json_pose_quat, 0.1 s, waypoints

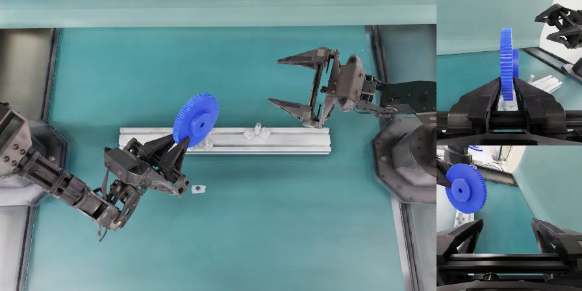R 109 -114 216, 29 94 -17, 92 -22 34, 73. L 14 82 151, 77 -64 -1, -62 -75 22, 15. Camera -282 9 943, 33 0 -94, -1 -100 0
{"right": {"position": [0.109, -0.114, 0.216], "rotation": [0.287, -0.527, -0.555, -0.577], "gripper": 0.073}, "left": {"position": [0.014, 0.082, 0.151], "rotation": [0.312, 0.691, -0.164, 0.631], "gripper": 0.015}}

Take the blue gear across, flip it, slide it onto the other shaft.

{"right": {"position": [0.128, -0.135, 0.172], "rotation": [0.283, -0.525, -0.554, -0.581], "gripper": 0.074}, "left": {"position": [0.011, 0.081, 0.155], "rotation": [0.146, 0.626, -0.334, 0.690], "gripper": 0.000}}
